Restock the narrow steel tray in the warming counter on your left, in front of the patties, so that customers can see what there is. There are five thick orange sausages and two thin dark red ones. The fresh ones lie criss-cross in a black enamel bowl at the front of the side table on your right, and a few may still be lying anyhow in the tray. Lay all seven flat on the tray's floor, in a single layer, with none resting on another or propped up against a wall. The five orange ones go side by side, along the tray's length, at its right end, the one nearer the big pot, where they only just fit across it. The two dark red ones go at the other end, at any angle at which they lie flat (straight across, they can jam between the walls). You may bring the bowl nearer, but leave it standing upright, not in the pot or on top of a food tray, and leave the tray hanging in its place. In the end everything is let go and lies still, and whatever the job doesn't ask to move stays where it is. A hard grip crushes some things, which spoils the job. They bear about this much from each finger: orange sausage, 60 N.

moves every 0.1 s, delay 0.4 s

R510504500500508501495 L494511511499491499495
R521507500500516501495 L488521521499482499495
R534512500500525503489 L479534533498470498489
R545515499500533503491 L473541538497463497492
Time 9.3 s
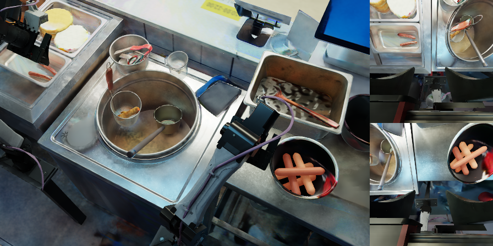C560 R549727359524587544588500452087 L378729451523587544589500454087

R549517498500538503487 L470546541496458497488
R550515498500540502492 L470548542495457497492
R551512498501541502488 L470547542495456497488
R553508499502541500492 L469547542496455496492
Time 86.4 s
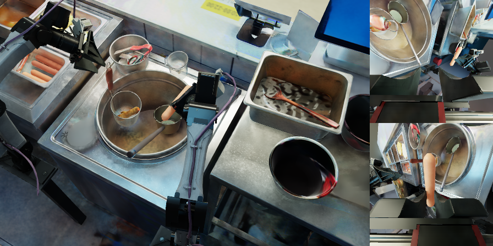C560 R491725404463561569559573467020 L439727437580559502559420487050

R446524517494489512490 L536524483491503500500
R468522509493493508490 L525517489492502500500
R482520505493496504490 L515512493493502501500
R489518503494496503490 L510509495494502500500
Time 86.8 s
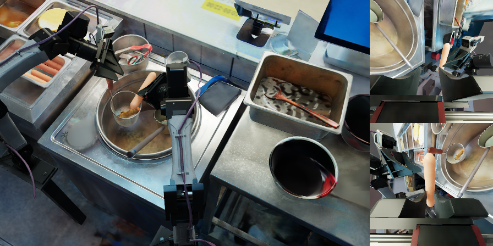C560 R465726414442548565552584484020 L454729429586551493549415480050

R489517502495496502490 L510508494495503500500
R489517502495496502490 L510508494495503500500
R489517502495496501490 L510508494495503500500
R490514501496496501490 L509506494496503499500
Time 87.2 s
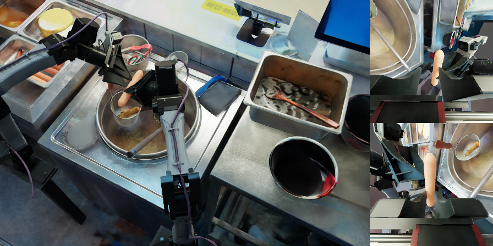C560 R459727416438547563548586483020 L458731428585552493550415483050

R493508500498497501490 L505503495497503499500
R500502501 L500498497498502499500
R503501501 L499497497
R503502502 L499497499
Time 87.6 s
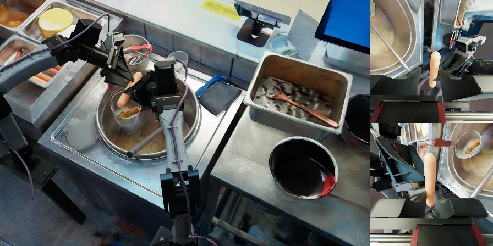C560 R457731416435548559547586481020 L460734427585552491551415485050

R503502502 L499498500
R503502502
R503502502
R503502501
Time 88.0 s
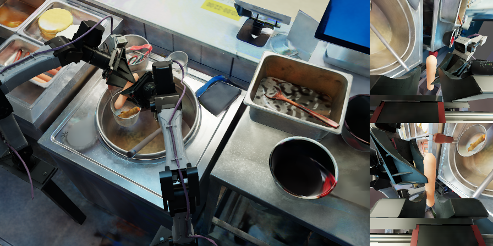C560 R456731416434547558547587482020 L461734426585551489550415485050

R502502501
R502502501
R502502501
R501502501
R501502501
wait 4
R500501499 L500499500501500500460
L500499500501500499460
R500500499 L500499501501500499468
R501499499 L499499501501500500481
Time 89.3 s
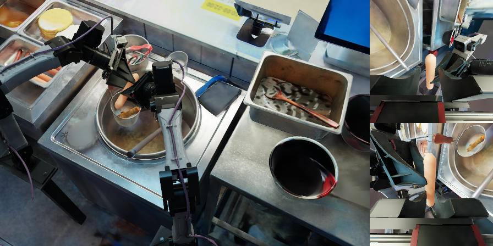C560 R456731417434548558547587482020 L461734426585551488550414486050

R501499499500500500522 L499499501501500500481
R501499498500500500522 L499499501501500500482
R513491487500500500520 L482494510
R526484477 L464489518
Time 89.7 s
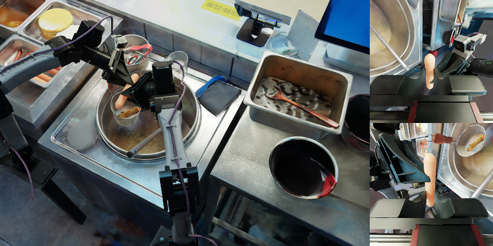C560 R456732416434548558547586482020 L461734426585551488550414485019

R546478464500501493500 L443485529499492504490
R558469455502501487500 L432479532499486507490
R563468454505501481505 L426475530500482510490
R565468460509500477505 L426476532502481511490
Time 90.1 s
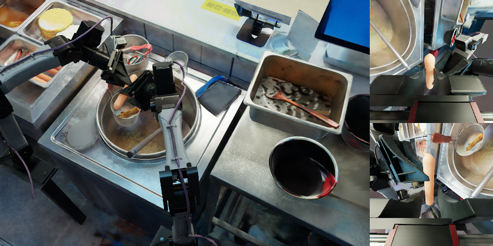C560 R459734415435552556548585477042 L456736428582555488554417488019

R568475463508501474506 L425484535503480514490
R570482464507501471500 L424492537502479516490
R572485463505501470500 L424500539501479518490
R573486461504501469500 L425509542500478520490
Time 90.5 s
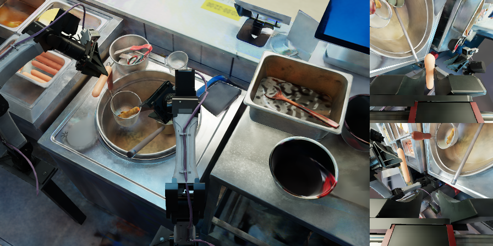C560 R479731399446567552558574465047 L431733438574567497567426508019

R574486461504501468505 L427521545498478521490
R574487459502501468505 L427529545495477523490
R574488457501501467505 L429535543494476523490
R574489457499502467500 L430539543494476524490
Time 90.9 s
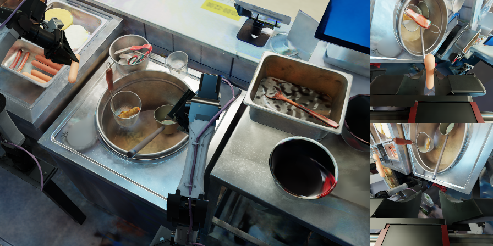C560 R502730386467580550573555460050 L405731449560579512574440529019

R572489455498502468500 L432544542493475524490
R571489454496502469500 L434547544493474523490
R558489460496501473500 L435550544493473523490
R545491467496500478500 L435550543493473524490
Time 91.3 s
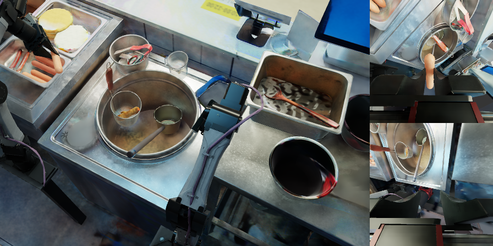C560 R526729374493587548584531455056 L383741463537591518576459550019

R526492480498498485500 L435549542493472524490
R512494487499498491500 L434548542493472524490
R504494493500499494500 L443540535495475521490
R502494494501500496500 L452532527496479518490
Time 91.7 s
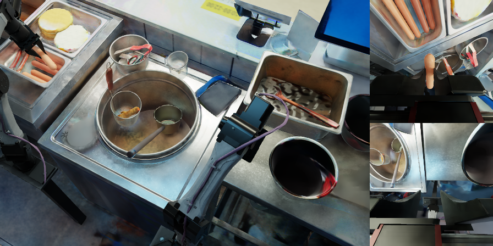C560 R545728363517588544587508451056 L364757477512598516568480570019

R501493495502500497500 L468516516499486513490
R500493496502500497500 L480505509501490509490
R500494497502501498500 L487499504501494506490
R500496498 L490499503501495504490
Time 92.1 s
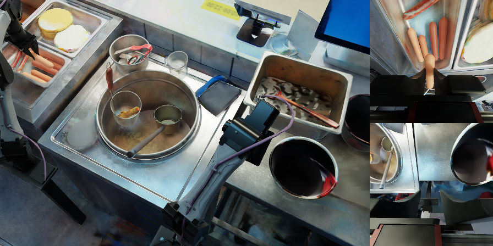C560 R548729361521588542588502453056 L348773488490599508553499585019

L491499503501496503490
L492501502500496503490
L493501501500497503490
L495502500499498502490
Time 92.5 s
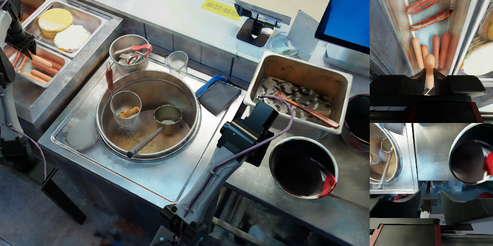C560 R548727360523587544588500453056 L345774490485599508549501587019

L497502499
L499502500
hold
hold
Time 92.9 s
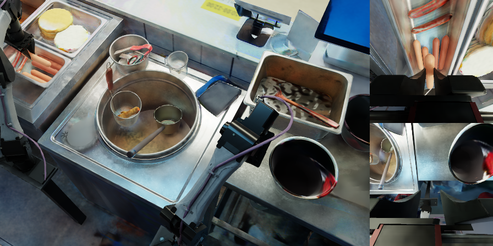C560 R548727360523587544588500452056 L343773491482598508547501588019

hold
hold
L501513500
L501526500
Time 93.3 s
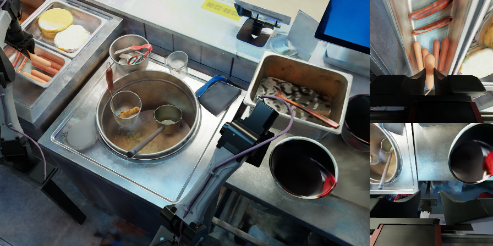C560 R548727360523587544588500452056 L343774491482598507546502589019

L501533496
L502527492
L501520494
L501517494
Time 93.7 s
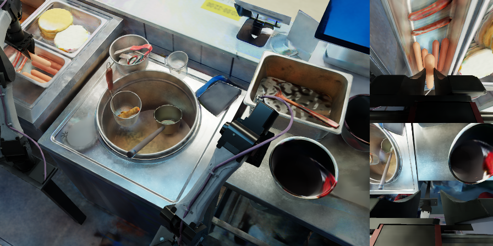C560 R548727360523587544588501452056 L343780492482598507546502589019

L501514494
L501512494
L501504495
L501499496
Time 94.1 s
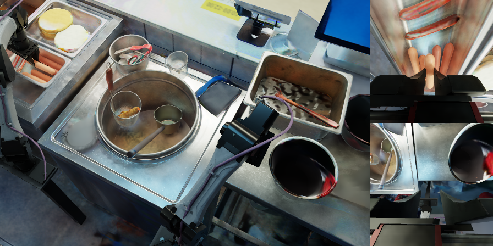C560 R548727360523587544588501452056 L343789492482598506546503589019

L502499496
L501499496
L501499496
L502498496
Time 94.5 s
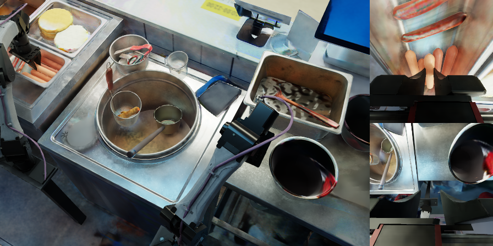C560 R548727360523587544588501452056 L343792491482598506546503589019

L501498496
L502498497
L501496498
L501495499
L501495500
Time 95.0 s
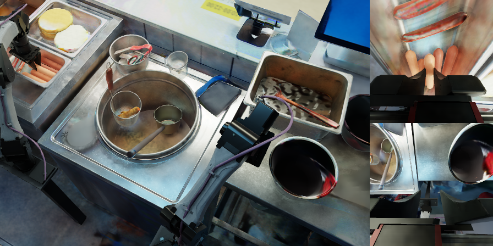C560 R548727360523587544588501452056 L343793490482598506546503589019

L501496500
L501497501
L501497501
L501498500
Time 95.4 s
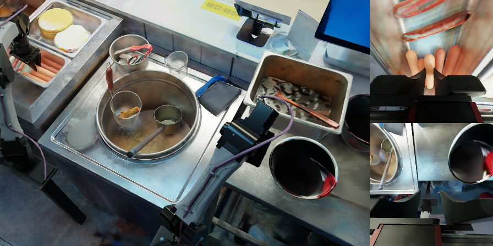C560 R548727360523587544588501452056 L343793490482598506546503589019

L501498501
hold
hold
hold
L500500501501499500537
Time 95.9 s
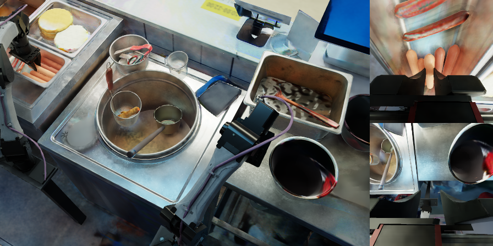C560 R548727360523587544588501452056 L343792490482598506546503589019

L500500501501499500537
L500501500500499500529
L499507498
L499508498
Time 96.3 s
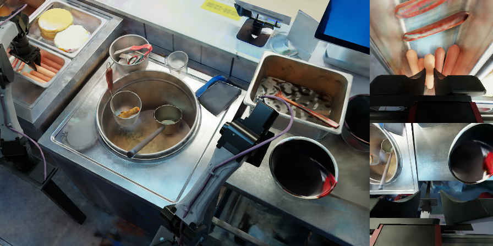C560 R548727360523587544588501452056 L343792490482598507546503589026

L499508498
L500497499
L500487499
L499472504
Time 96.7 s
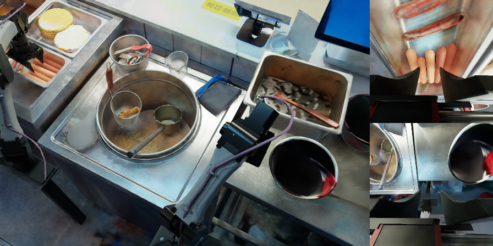C560 R548727360523587544588501452056 L343790491482598509546500589056

L498463511503500501500
L496458508504506501500
L494458505505512502500
L493466501507525503500
L492470499509535504500
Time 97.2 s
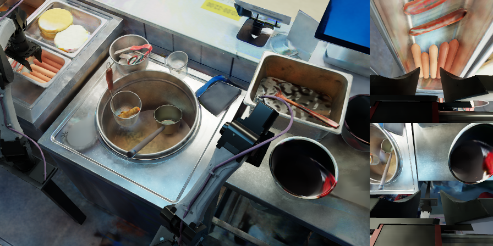C560 R548727360523587544588501452056 L343782489483598505546503589056

L491468493510542504500
L490466487510545504500
L490468485510547504500
L491471485509548504500
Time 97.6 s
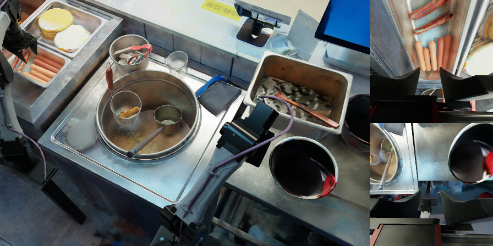C560 R548727360523587544588501452056 L342771489482597515564500577056

L493474486509549504500
L494475488509549503500
L495476489510548503500
L496476491511547503500
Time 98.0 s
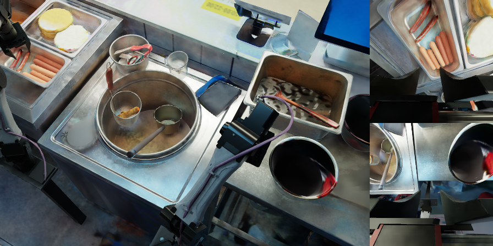C560 R548727360523587544588501452056 L338763485486595529588497548056

L499481494510540502500
L501484497508532501500
L504490499506521500500
L504493500504514499500
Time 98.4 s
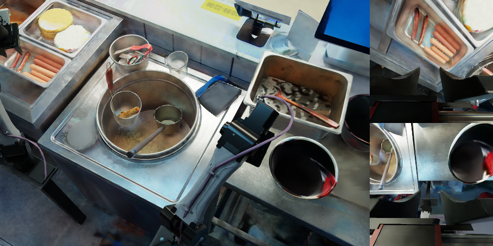C560 R548727360523587544588501452056 L334756480499592539600498507056

L504493501504508499500
L504493501504505498500
L503493501504504498500
L503493501503503498500
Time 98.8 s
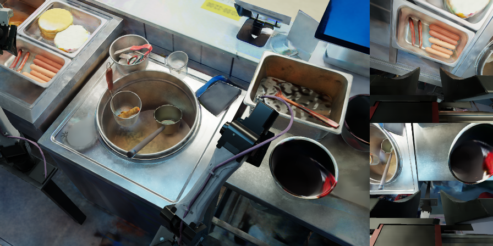C560 R548727360523587544588501452056 L334754479507591542599500484056

L503494501503503499500
L502496501
L501498501
hold
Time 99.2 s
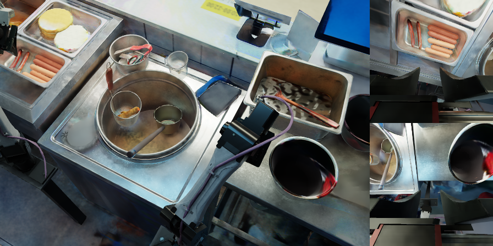C560 R548727360523587544588501452056 L334753479508590543598500481056

hold
hold
hold
hold
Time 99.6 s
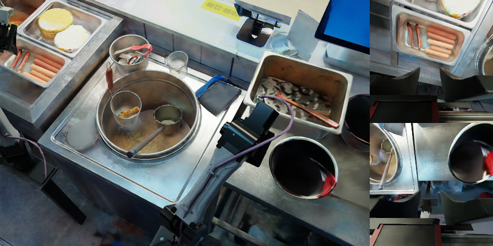C560 R548727360523587544588501452056 L335752479510589545598500478056

hold
hold
hold
hold
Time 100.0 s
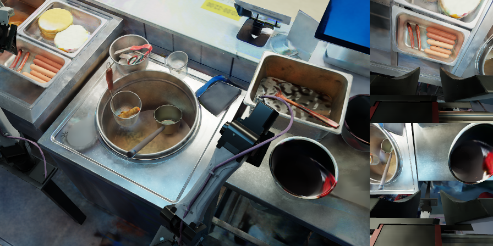C560 R548727360523587544588501452056 L335752479510589545598500478056

hold
hold
hold
hold
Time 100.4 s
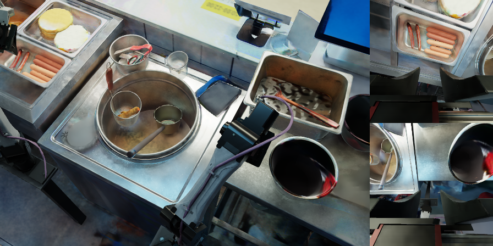C560 R548727360523587544588501452056 L335752479510589545598500478056

hold
hold
hold
hold
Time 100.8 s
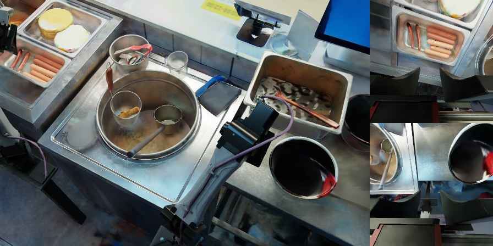C560 R548727360523587544588501452056 L335752479510589545598500478056

done
